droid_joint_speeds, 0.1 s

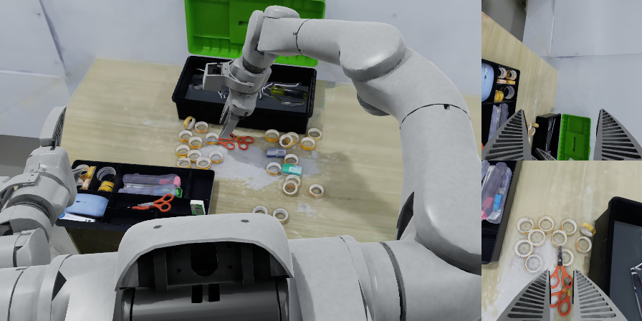R joints 8 -13 -121 -51 52 -23 48, 667 -34 66, 16 28 -95, 99 -7 14, 36. L joints 126 -12 -10 -167 -96 12 56, 440 266 277, 93 3 -36, 36 2 93, 119. Camera -169 -13 903, 65 -5 -76, -8 -100 0

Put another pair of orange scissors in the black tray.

[0.00, 0.01, 0.01, 0.03, 0.00, 0.01, 0.01, 0.68, 0.00, 0.00, 0.00, 0.00, 0.00, 0.00, 0.00, 0.01]
